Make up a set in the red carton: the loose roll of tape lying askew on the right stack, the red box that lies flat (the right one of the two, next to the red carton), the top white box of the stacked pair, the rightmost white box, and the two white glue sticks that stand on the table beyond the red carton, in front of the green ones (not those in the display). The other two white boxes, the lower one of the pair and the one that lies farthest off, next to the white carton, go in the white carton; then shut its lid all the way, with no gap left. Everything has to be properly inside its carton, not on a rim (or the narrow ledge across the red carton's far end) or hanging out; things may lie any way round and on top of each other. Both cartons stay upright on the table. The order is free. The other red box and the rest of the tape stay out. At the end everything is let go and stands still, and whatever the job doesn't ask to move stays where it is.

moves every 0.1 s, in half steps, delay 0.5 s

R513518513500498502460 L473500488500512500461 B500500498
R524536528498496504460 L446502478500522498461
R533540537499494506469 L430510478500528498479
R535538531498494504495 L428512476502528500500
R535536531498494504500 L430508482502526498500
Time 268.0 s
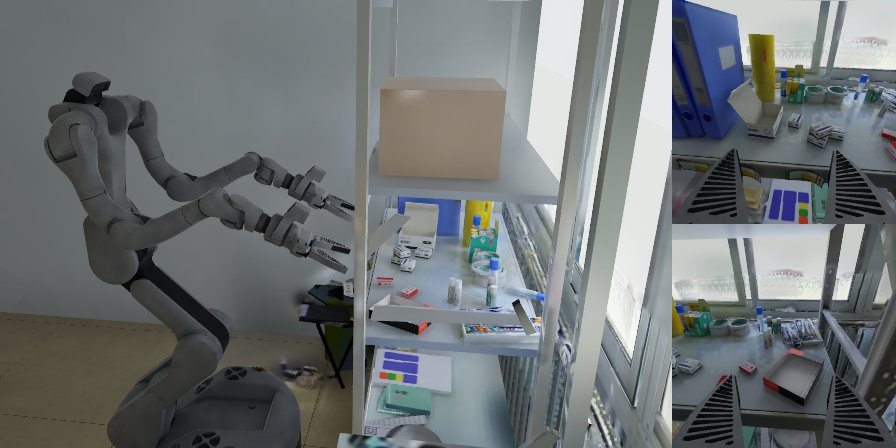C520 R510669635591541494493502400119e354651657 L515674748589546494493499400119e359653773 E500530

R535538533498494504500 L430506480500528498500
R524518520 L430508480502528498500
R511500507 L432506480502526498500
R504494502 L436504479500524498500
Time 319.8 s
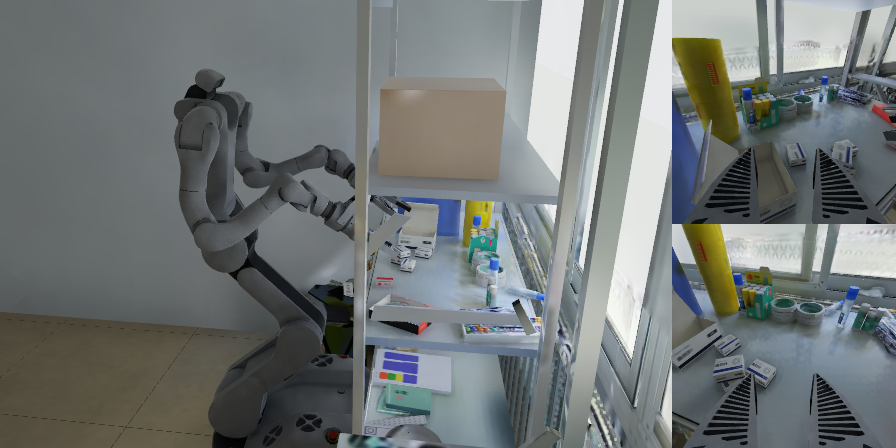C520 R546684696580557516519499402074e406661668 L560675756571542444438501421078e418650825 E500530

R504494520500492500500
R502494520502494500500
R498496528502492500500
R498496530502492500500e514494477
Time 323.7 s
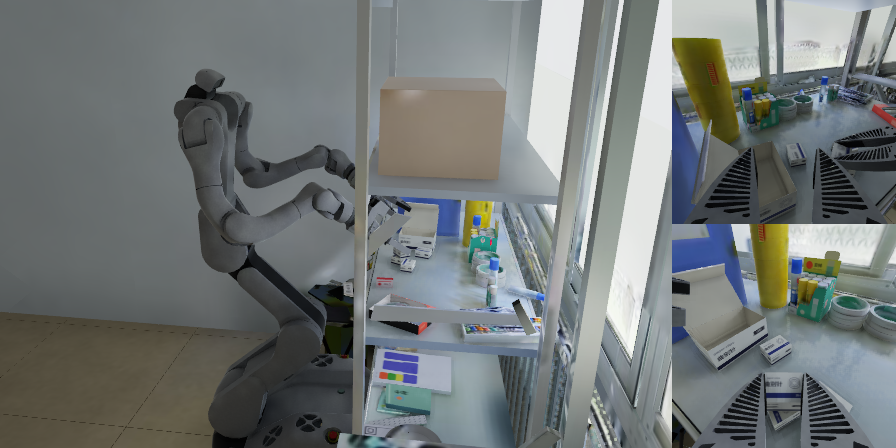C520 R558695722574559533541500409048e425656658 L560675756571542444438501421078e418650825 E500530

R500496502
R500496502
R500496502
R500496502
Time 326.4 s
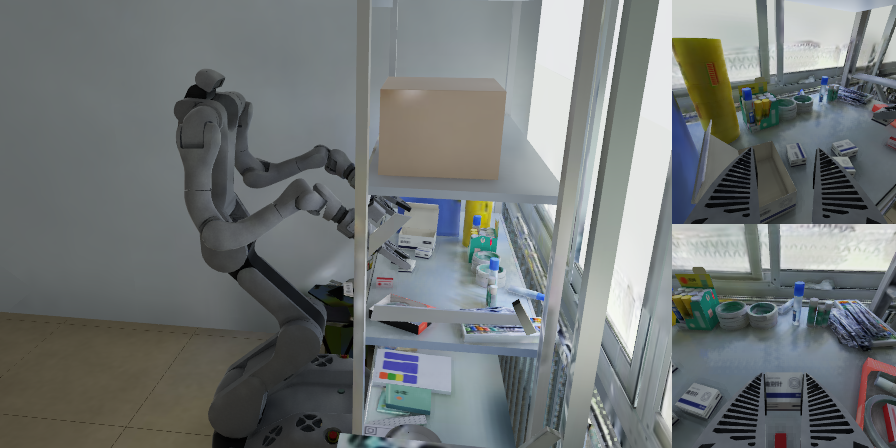C520 R556688668580558489486500401048e413660662 L560675756571542444438501421078e418650825 E500530

R491518437502520502490
R492516432500522502490
R494510424500524502490
R498504426500522500490
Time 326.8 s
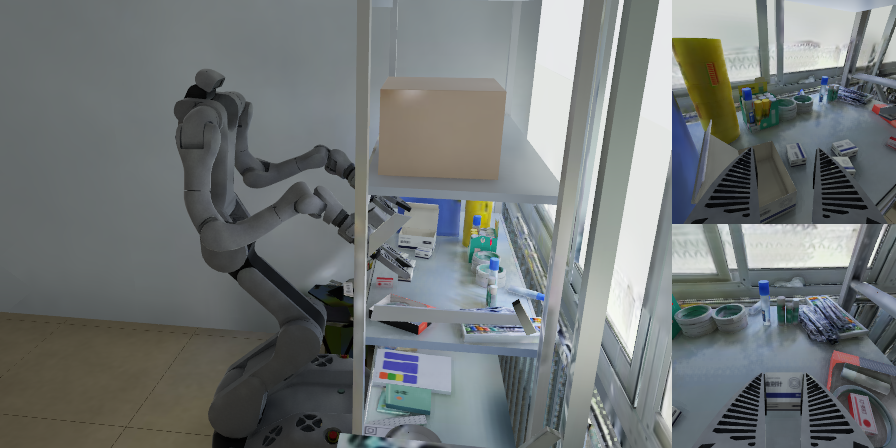C520 R556688652578558476471500404048e413660665 L560675756571542444438501421078e418650825 E500530

R500500454500514500490e515498531
R499500458498512500490e515496537
R499504464500512500490
R499506460500512500490
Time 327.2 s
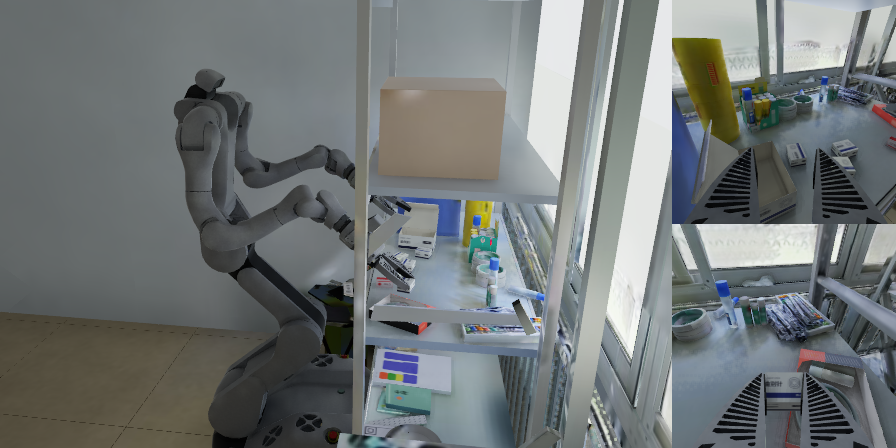C520 R554691638573559465457500410048e414660671 L560675756571542444438501421078e418650825 E500530

R500502474500508500490
R500508478500506498490e506498520
R500514480498506498490e502498524
R499520488
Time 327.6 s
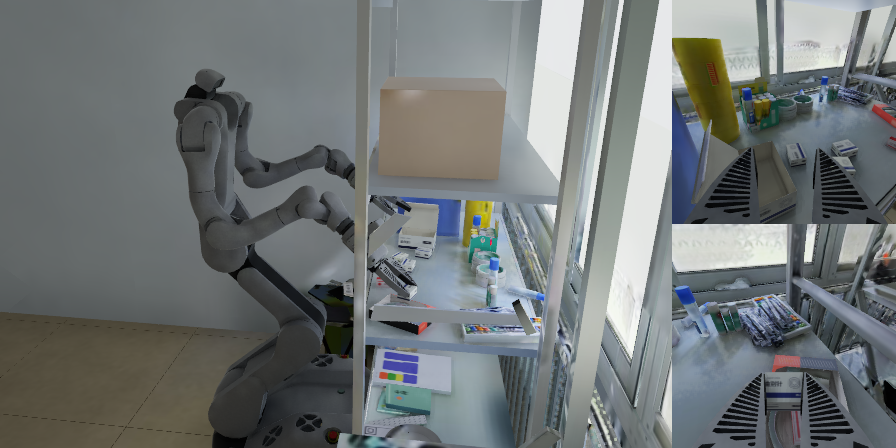C520 R554691629569559458448500415048e418659675 L560675756571542444438501421078e418650825 E500530

R497520490500504502490
R495518488
R497512486
R499508486498504498490
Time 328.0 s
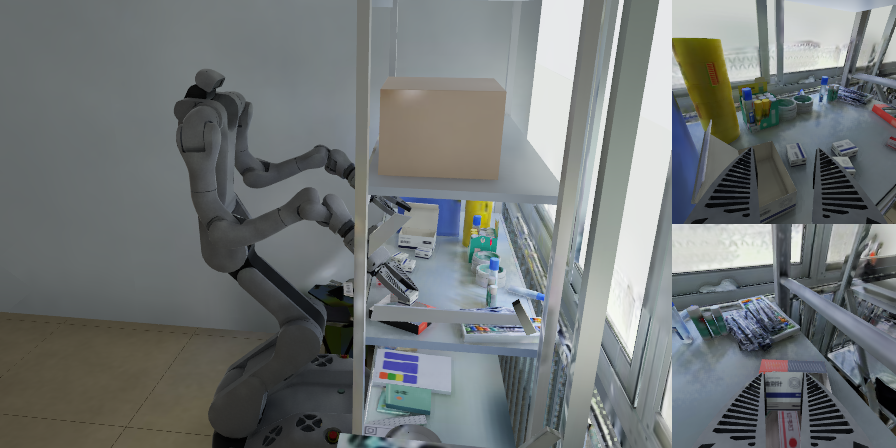C520 R554692624567558455444500417048e419659677 L560675756571542444438501421078e418650825 E500530

R499510488e501498516
R498514496e499498518
R496514502502500502517
R496510500500500502517
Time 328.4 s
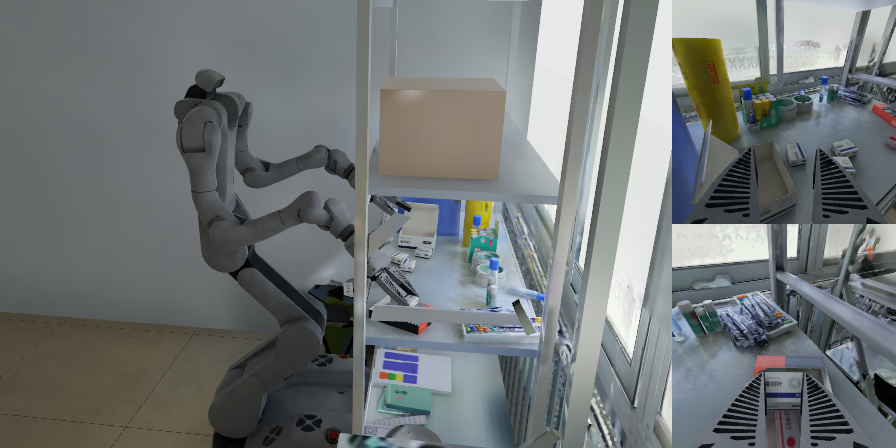C520 R554695623566559454443500418048e419659679 L560675756571542444438501421078e418650825 E500530

R498506498500500502516
R498504500500500500505
hold
hold
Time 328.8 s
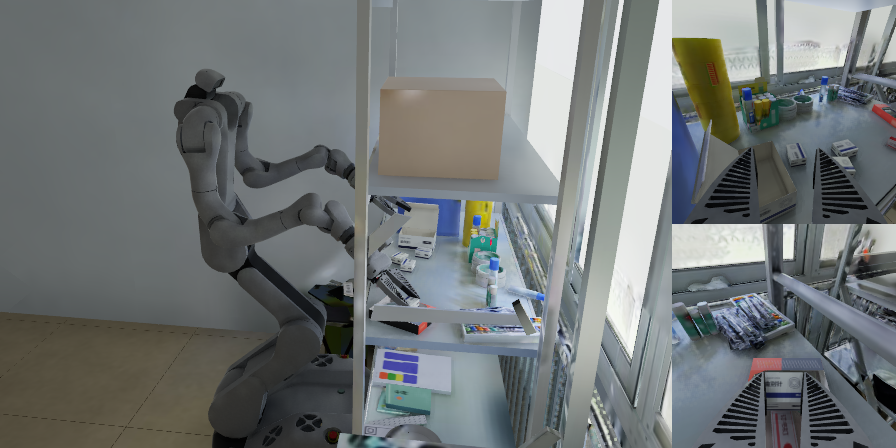C520 R554696621566558453441501419048e419658680 L560675756571542444438501421078e418650825 E500530

hold
hold
hold
hold
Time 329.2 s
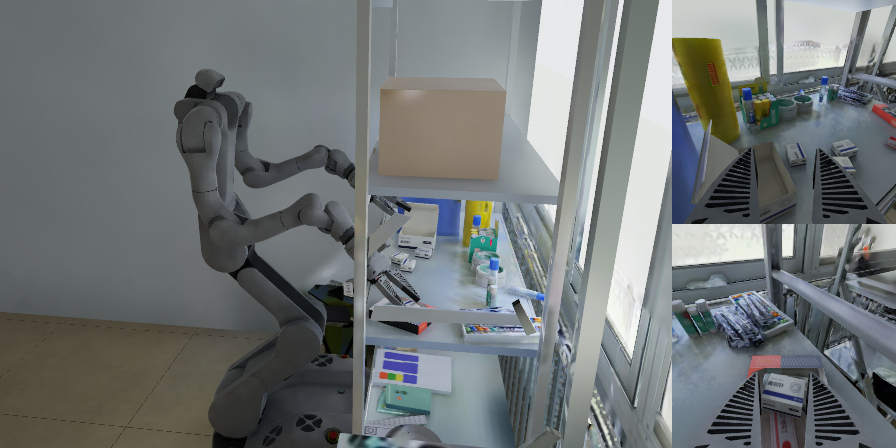C520 R554697621566559453441501419063e420658681 L560675756571542444438501421078e418650825 E500530

hold
R496476504
R491450509
R494460529500484500500
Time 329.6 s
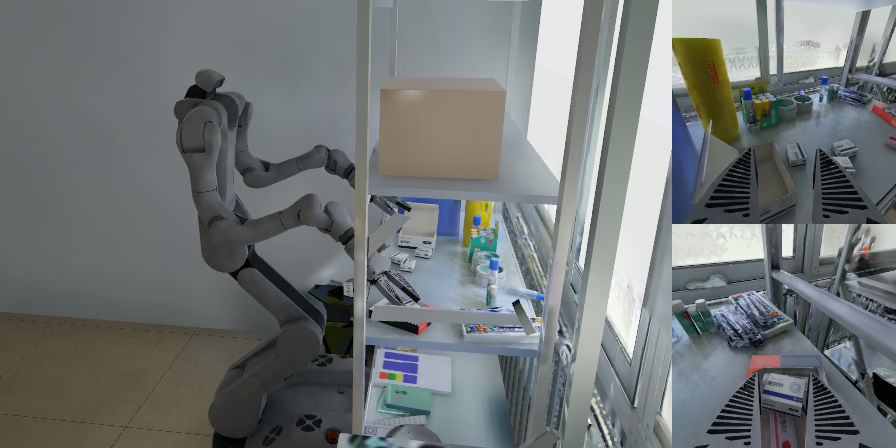C520 R554697621566559453441501419063e419658681 L560675756571542444438501421078e418650825 E500530

R506482548502466498500
R502502552500460500500
R496504548498460500500
R498502550500460500500
R498504550500460500500
R498502548498462500500
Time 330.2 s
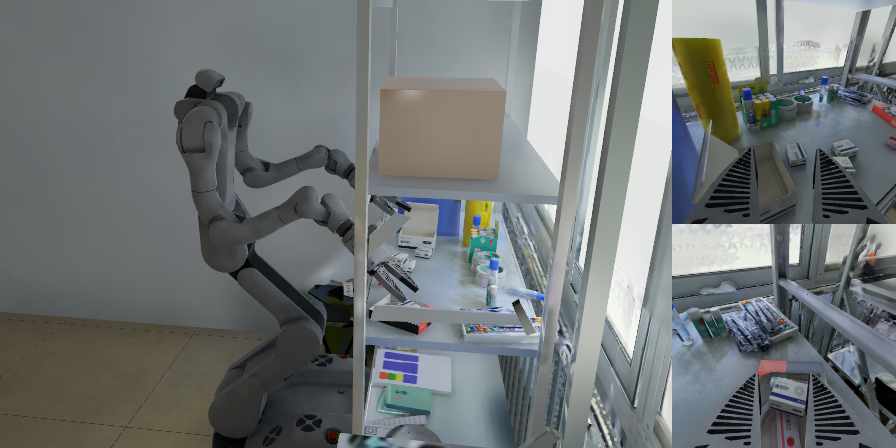C520 R554690627572558461451502413063e417659677 L560675756571542444438501421078e418650825 E500530

R500498546498462498500
R502498552500460498500
R500502550500460498500
R500504550500460498500
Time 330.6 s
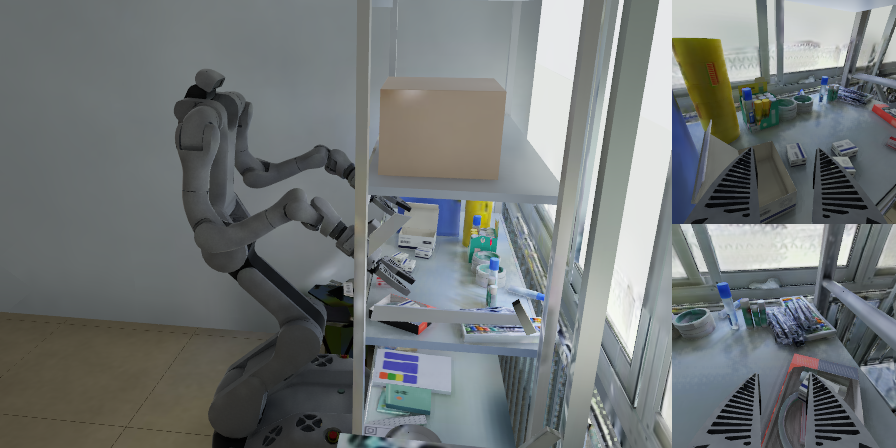C520 R554691639580558483478503403063e410660663 L560675756571542444438501421078e418650825 E500530

R500504550500460500500
R502502548500462500500
R506494548500462498500
R508490546500462496500
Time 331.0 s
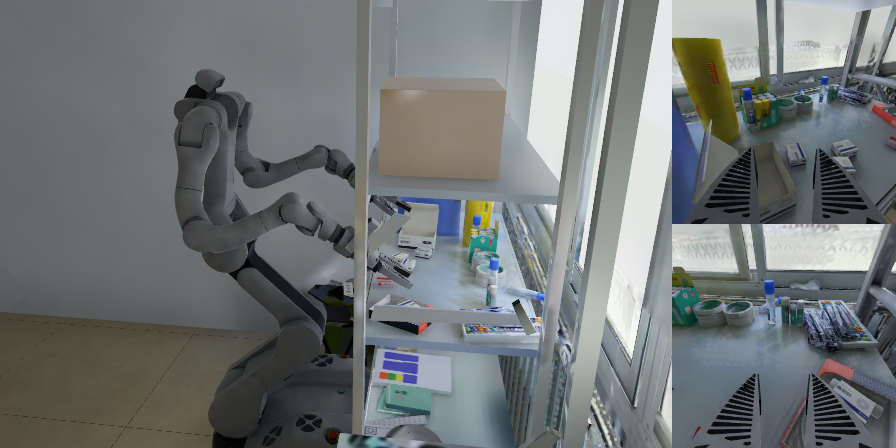C520 R555690649583556506505502400063e406657649 L560675756571542444438501421078e418650825 E500530

R511490541498462496500
R511490541500462496500
R513486539500462494500
R515484539500462494500
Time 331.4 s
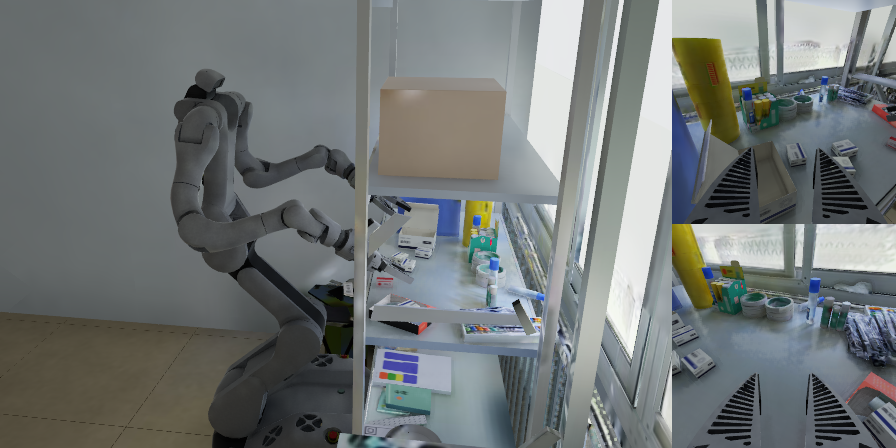C520 R554691662578556530533504406063e406651637 L560675756571542444438501421078e418650825 E500530

R517482541500462494500
R519480541500464494500
R519480541500464494500
R520478522500478496500
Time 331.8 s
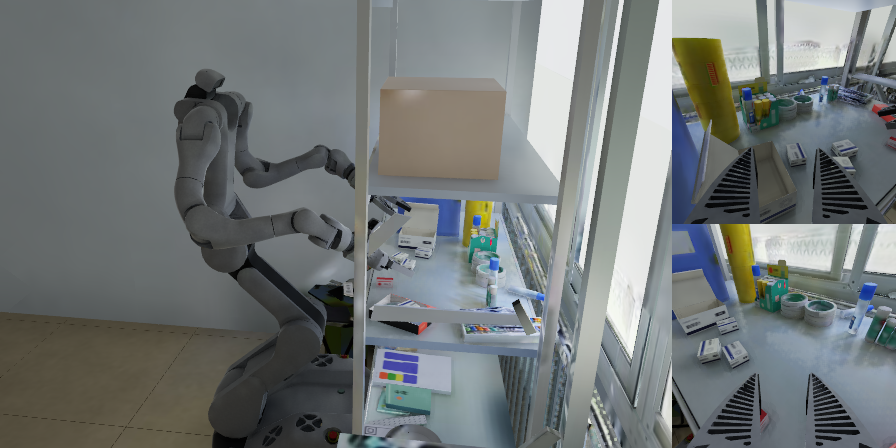C520 R553692673567554551559504419063e413646630 L560675756571542444438501421078e418650825 E500530

R522476520502482496500
R510488529502478496500
R512486529502478496500
R515484515500488496500
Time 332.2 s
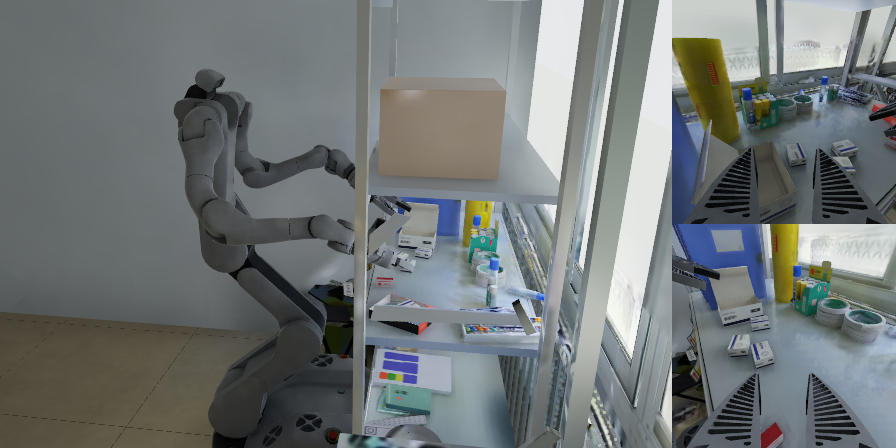C520 R552693683551554568579503439063e424643630 L560675756571542444438501422078e418650825 E500530

R515484513500490496500
R507492515500488498500
R509490515500488498500
R511488513500490498500
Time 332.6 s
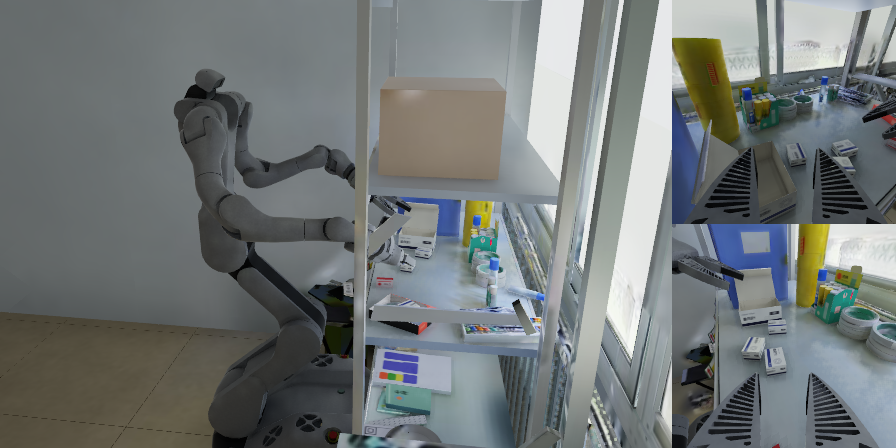C520 R553692688541552575587503451063e434640633 L560675756571542444438501422078e418650825 E500530

R509488513502490498500e530478501
R509490513502490498500e530478501
R516480505502492496500
R512480505502496496500
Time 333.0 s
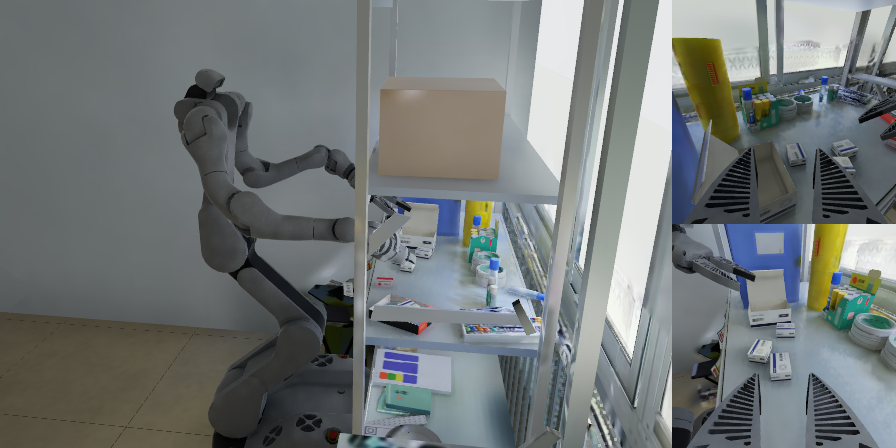C520 R554691691535552578591502458063e440638636 L560675756571542444438501422078e418650825 E500530

R508488503
R506492501
R506494500
R506494500
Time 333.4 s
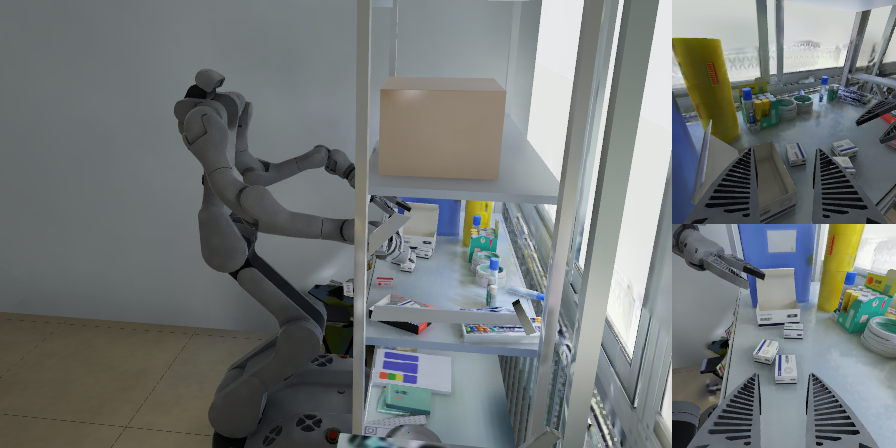C520 R554691693529552580594502465063e445636637 L560675756571542444438501422078e418650825 E500530

R506494500
R506494500
R504496500
hold
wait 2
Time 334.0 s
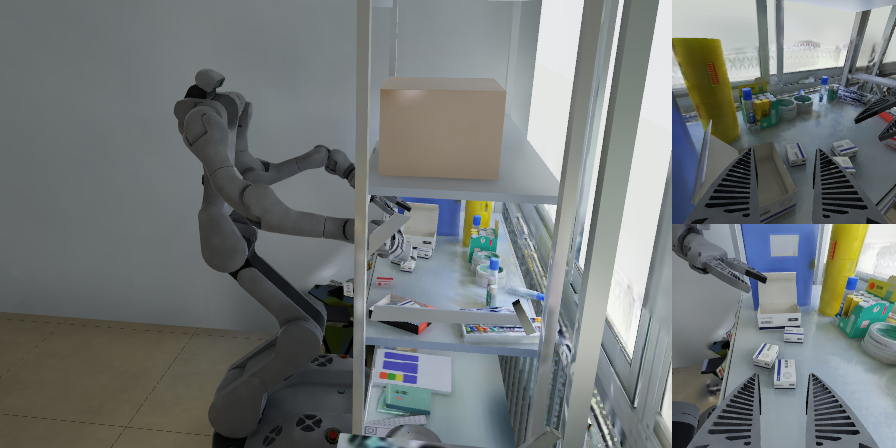C520 R554690694529552581594501465063e447635638 L560675756571542444438501422078e418650825 E500530

R508514521
R513528541
R516536553
R518538551
R516540545
R513542541e523498538
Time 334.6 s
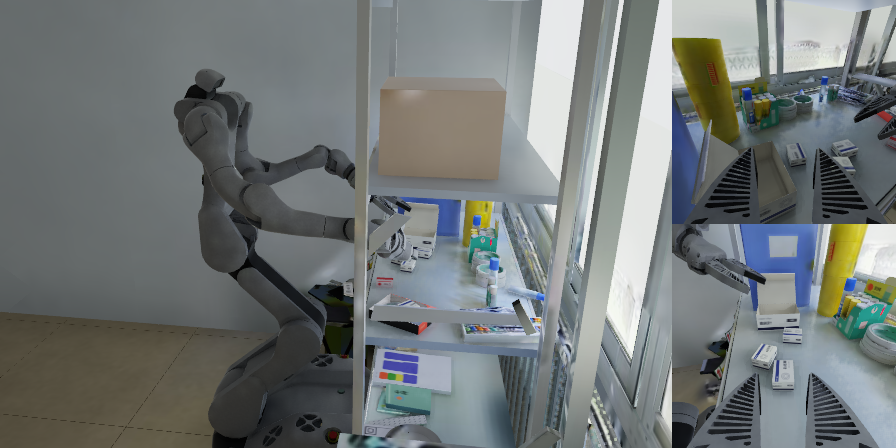C520 R556691695530551581594501465063e448635640 L560675756571542444438501422078e418650825 E500530

R508530525e516496523
R511506509
R508498503500502500460
R502498502500500500460
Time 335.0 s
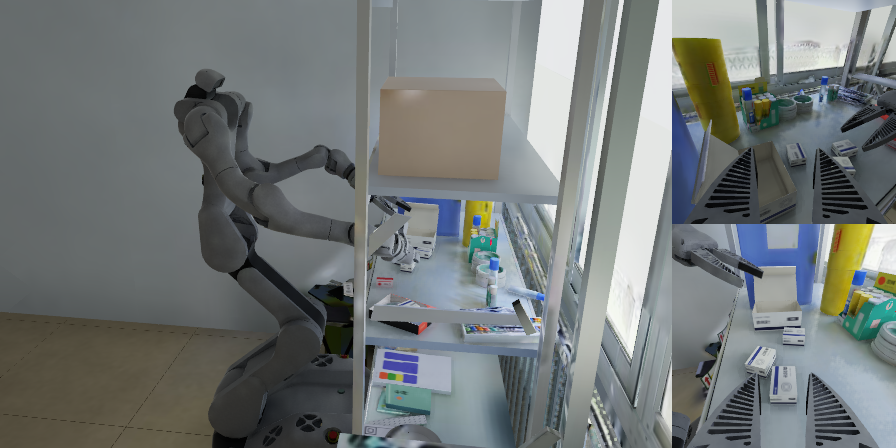C520 R559699705530551581594501465063e451636646 L560675756571542444438501422078e418650825 E500530

R498500500500500500460
R498502500500500500467
R498502500500500500467
R496504500500500502467
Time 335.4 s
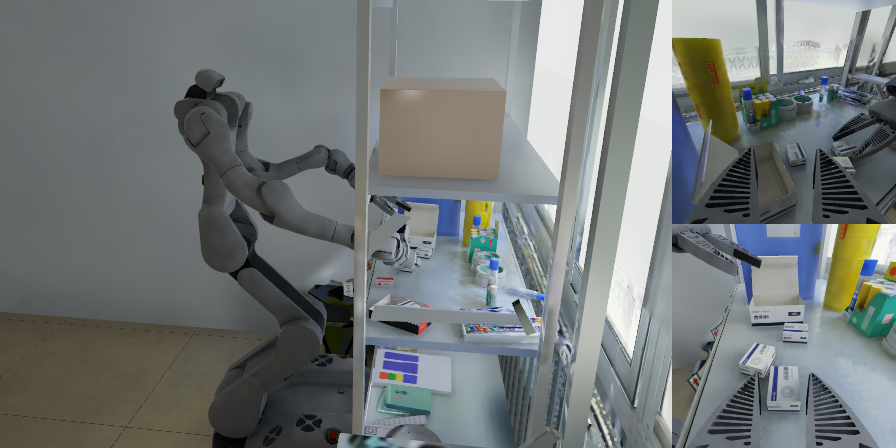C520 R560703708530551580594501465045e454636650 L560675756571542444438501422078e418650825 E500530

R494476500
R492446501
R492428497
R488430495
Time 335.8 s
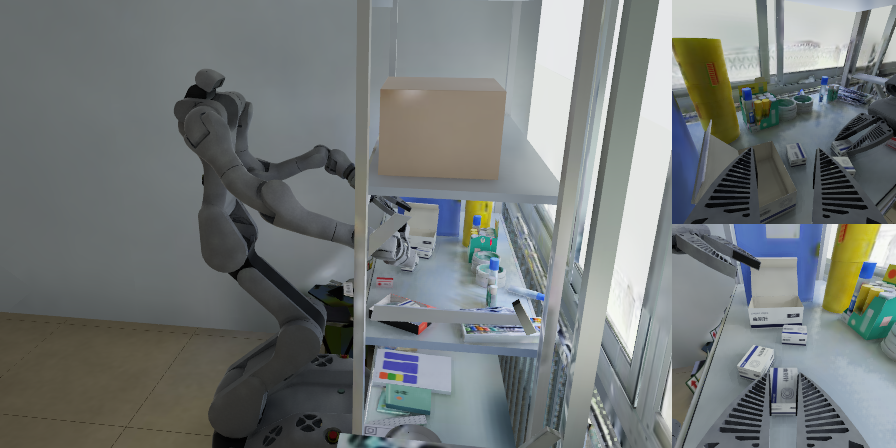C520 R560702708530551580594500465034e454636649 L560675756571542444438501422078e418650825 E500530

R492460495
R498488494
hold
hold
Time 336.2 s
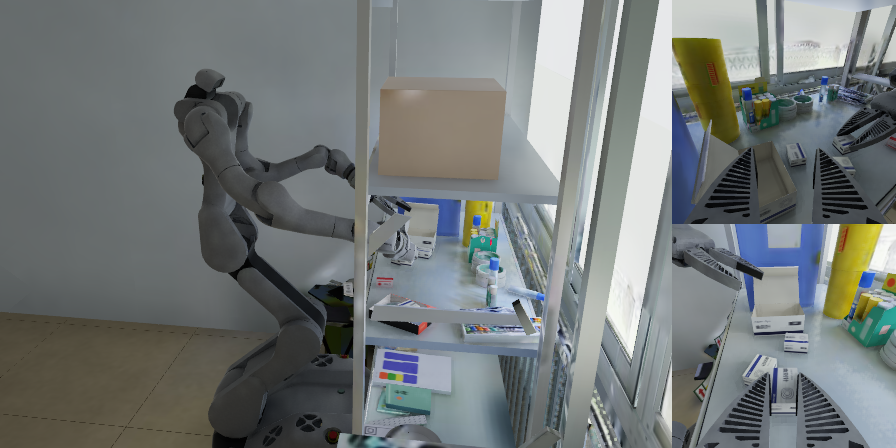C520 R559693709529551581594501465034e451635645 L560675756571542444438501422078e418650825 E500530

hold
R496498474500518500490
R492498451500534500490
R475516436498538502490
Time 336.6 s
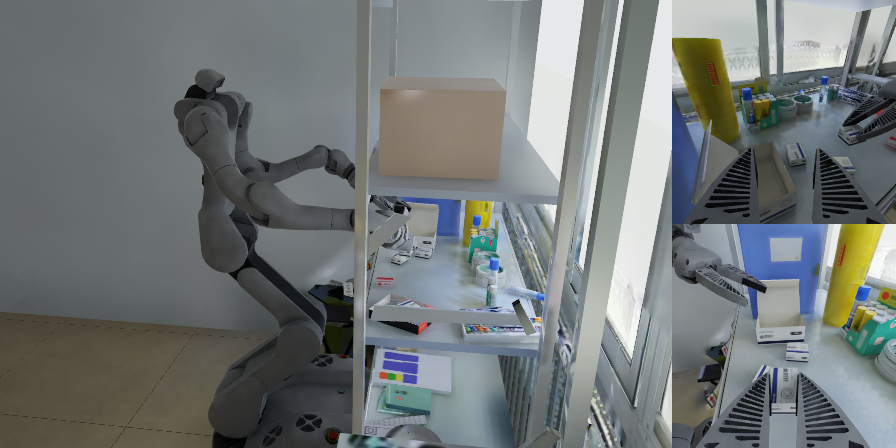C520 R558688708529552580594501465034e447635638 L560675756571542444438501422078e418650825 E500530

R471524436498538504490
R471522436498538504490
R471520438498538504490
R471520440498538504490
R471522442498538504490
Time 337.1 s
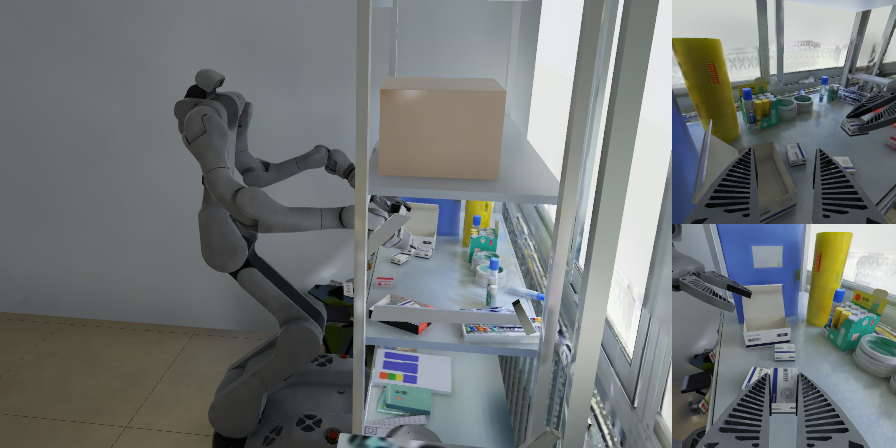C520 R559685701546550574585500447034e437637632 L560675756571542444438501421078e418650825 E500530

R471520444498538502490
R471520446500538502490
R471518446500538504490
R474516448500538504490
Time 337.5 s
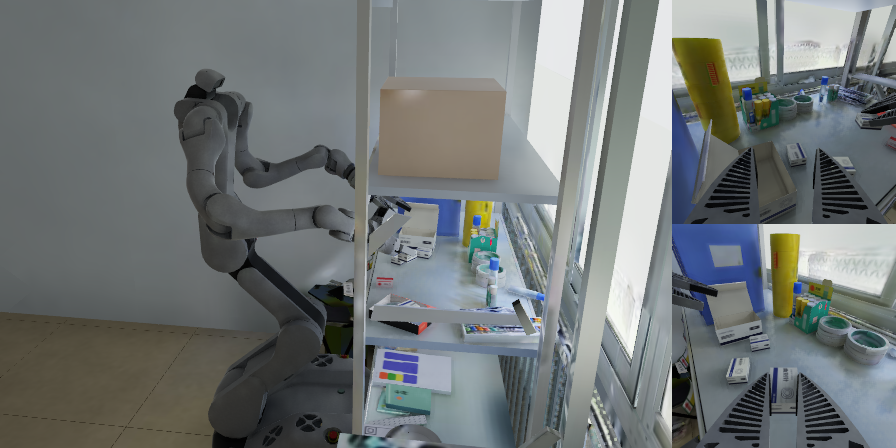C520 R557686687564550558567500425034e420640625 L560675756571542444438501421078e418650825 E500530

R476512448500538502490e451536540
R478512448502538502490e458540550
R478512448502538502490
R482508447502538502490
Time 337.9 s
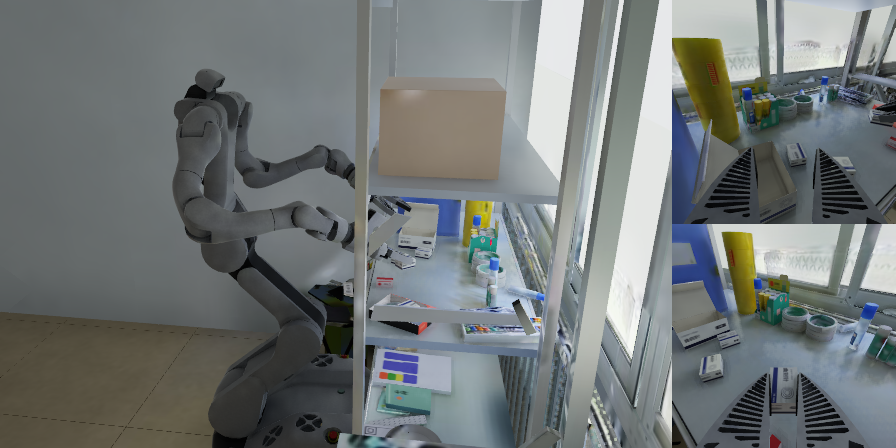C520 R555687674578551536542500409034e407643625 L560675756571542444438501421078e418650825 E500530

R484504447502538500490
R484502447502540500490
R483502445502540500490
R486502447502538500490
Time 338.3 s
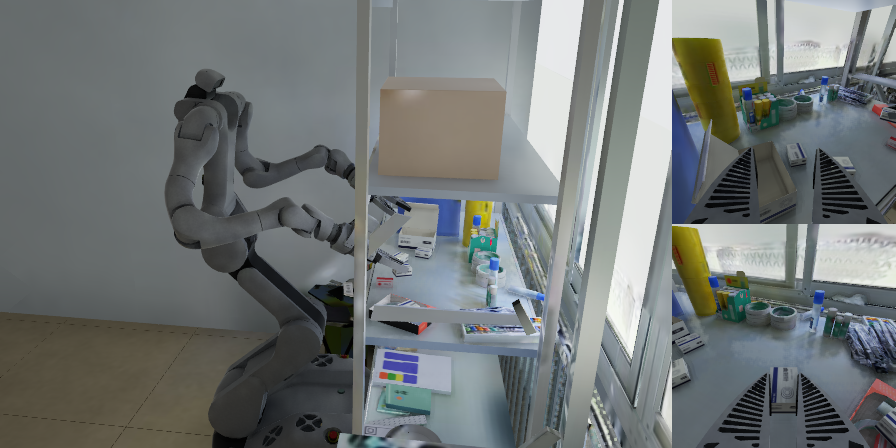C520 R551688661585551513516499401034e399649632 L560675756571542444438501421078e418650825 E500530

R487502445502538500490
R487500445502540500490e517528583
R491498445500538498490e522526591
R494504452502534498490
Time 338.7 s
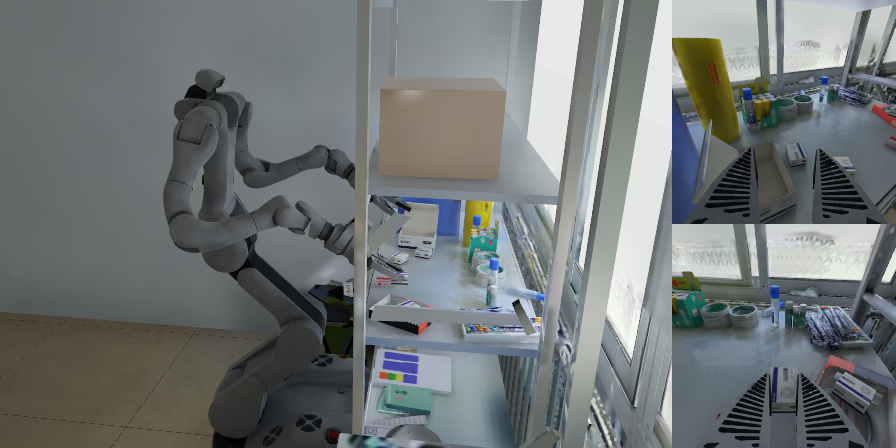C520 R548688649585551489487499401034e396655643 L560675756571542444438501421078e418650825 E500530

R497504464502526498490
R503510484500512498490
R506518496e504504544
R504518496500502498490e500504548
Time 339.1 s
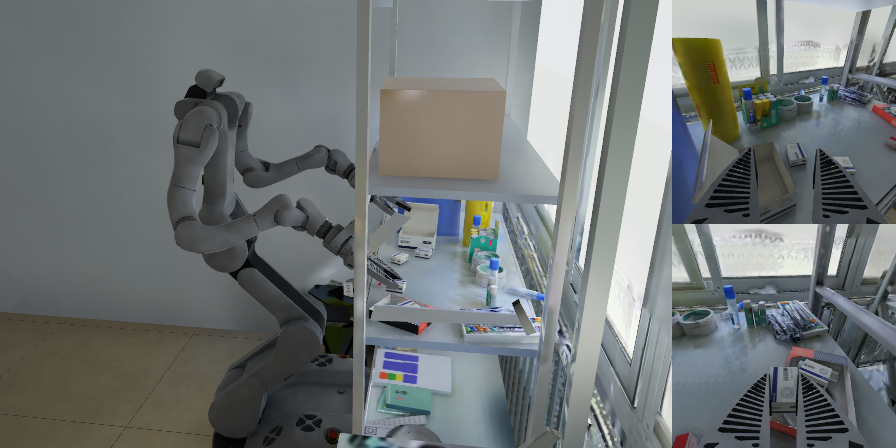C520 R545689637579552466461500408034e397659655 L560675756571542444438501421078e418650825 E500530

R496526502
R498520500
R502514496500502500490
R502512498e502500528
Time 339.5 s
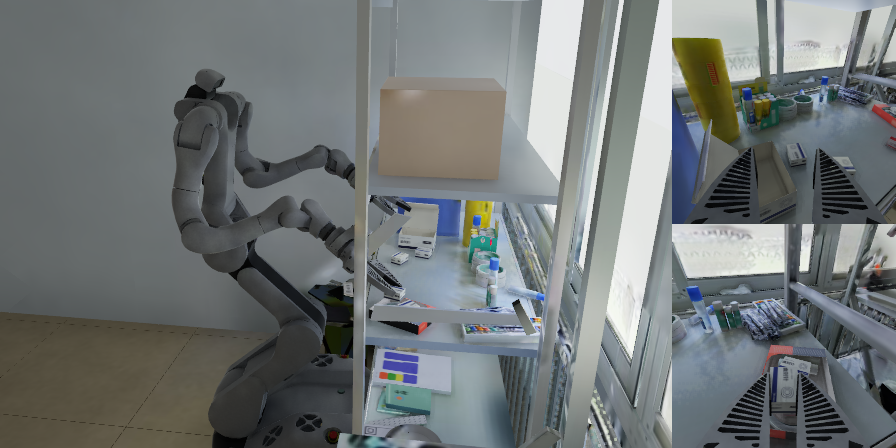C520 R545692632575551458451500413034e399661665 L560675756571542444438501421078e418650825 E500530

R502508500e502500530
R500512502
R500512498
R500506496498502500517
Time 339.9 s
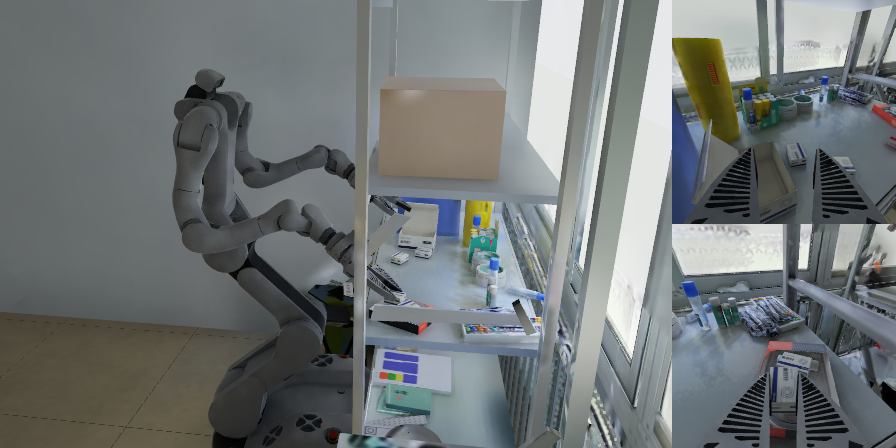C520 R544696631574552458450501413034e398661669 L560675756571542444438501421078e418650825 E500530

R500500498498502500517
R502498500498500500516
hold
hold
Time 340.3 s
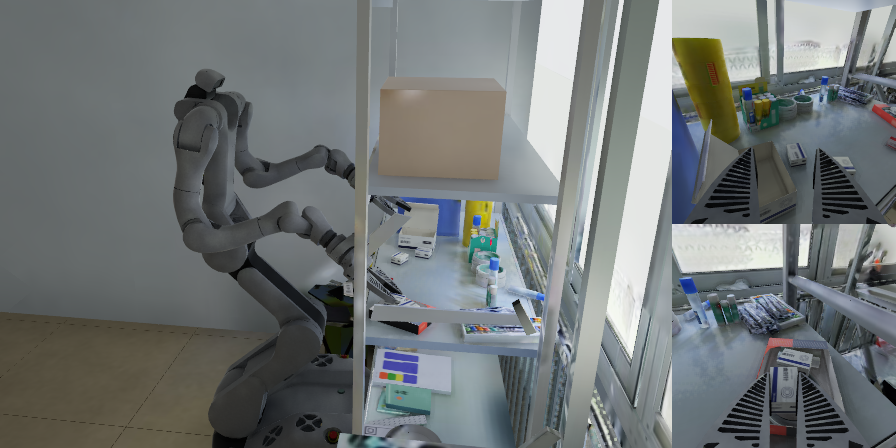C520 R545698632574552458450501413034e398662672 L560675756571542444438501421078e418650825 E500530

hold
hold
hold
hold
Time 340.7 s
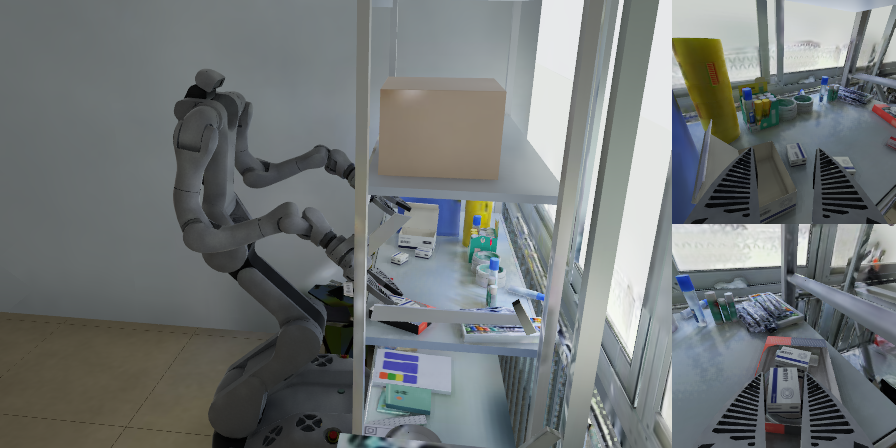C520 R544698631574552457449500414049e398662672 L560675756571542444438501421078e418650825 E500530

hold
hold
R494474504 L504512478502488504488
R489448507 L509524457505476510488
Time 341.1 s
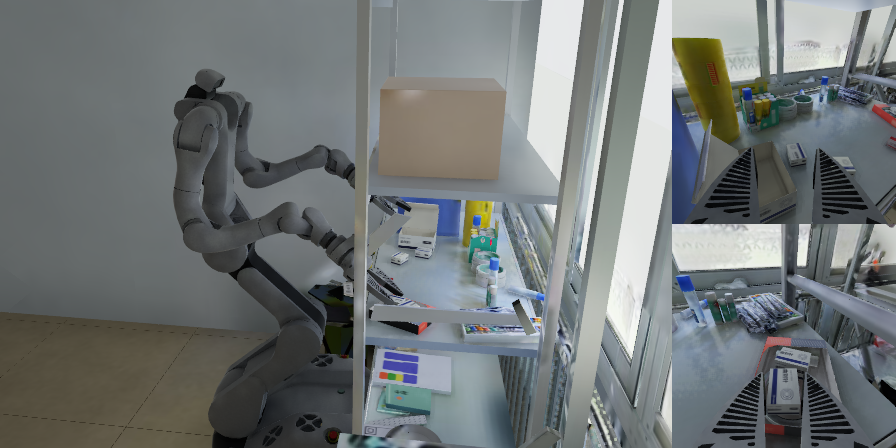C520 R545698631574552457450500414049e399662673 L560675756571542444438501421078e419650824 E500530

R476444506 L510524445503474514494
R466456505e483498532 L514520449505472514500
R462470503e477498536 L514516451505474512500
R464480505 L510510455503480508500
R472482500 L509508467502484506500
R480492498 L505508482500490506500
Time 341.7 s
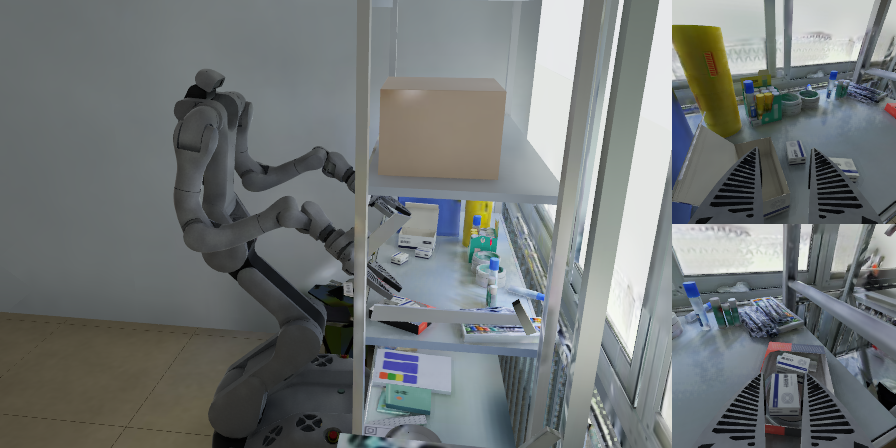C520 R543690632574551457450499413049e398661674 L561680750575548455449500414066e421654816 E500530

R484494499e492498523 L503508484500492506500
R482492499e492498525 L505510486502490504500
R482492499 L505508484502492504500
R486494497 L503508488502492504500
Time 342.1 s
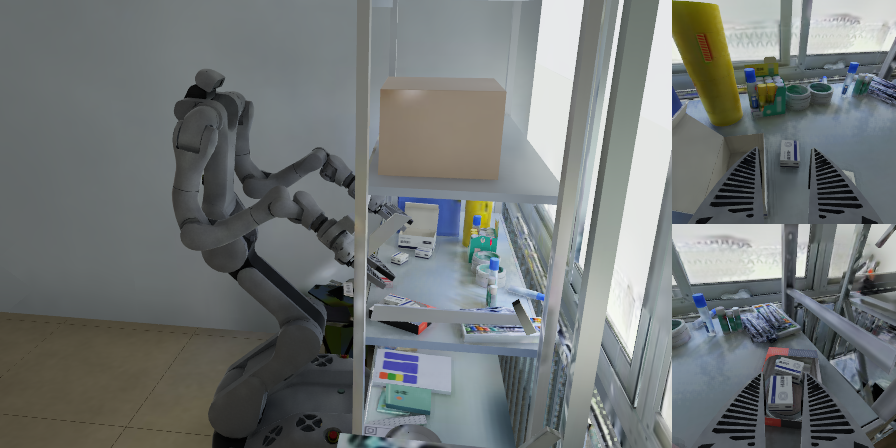C520 R537684633574551457450499413049e396661678 L563684741578554468462500407066e426658802 E500530

R486494495 L503506490502492504500
R486494495 L501508486500494504500
R486496497 L501506488500494504500
R488496497e493498515 L501506490502494504500
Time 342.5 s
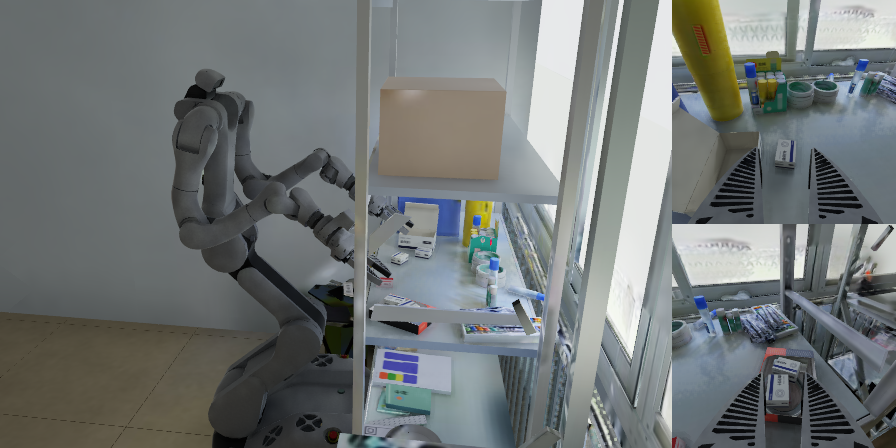C520 R535682634574551457450500413049e395661681 L564685738578557473468500405066e428659795 E500530

R490500499e495498514 L502504494
R494502498
R494502497
R496502496
